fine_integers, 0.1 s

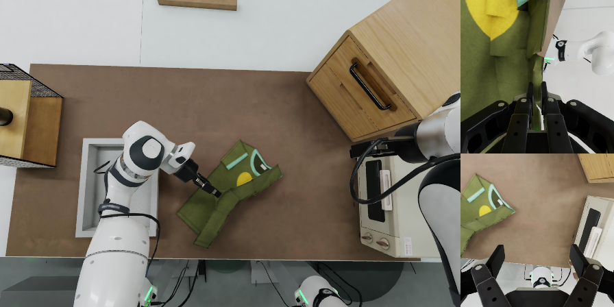R 548 -330 383, -2 4 -100, 7 -100 -4, 88. L 433 47 124, -56 -72 -40, -26 -31 91, 12. Camera 478 23 897, 12 -3 -99, 1 -100 3
54806,-32965,38259,-30980,-1123,283,8758,43346,4682,12390,18964,-6667,-4178,1154

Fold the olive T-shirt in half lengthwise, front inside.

54805,-32967,38260,-30980,-1122,283,8760,46598,8534,8025,18974,-6860,-4638,43
